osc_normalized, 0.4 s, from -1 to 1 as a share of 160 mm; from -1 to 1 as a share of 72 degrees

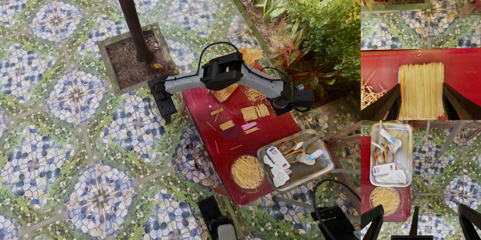R 276 -353 308, 44 0 -90, 1 -100 1, 98. L 493 44 41, 46 2 -89, 0 -100 -2, 54. Camera -49 -45 876, 10 23 -97, 92 -39 0

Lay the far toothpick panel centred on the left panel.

[0.000, 0.000, 0.000, 0.000, 0.000, 0.000, -1.00, 0.000, -0.003, -0.002, 0.000, -0.002, 0.000, -0.02]
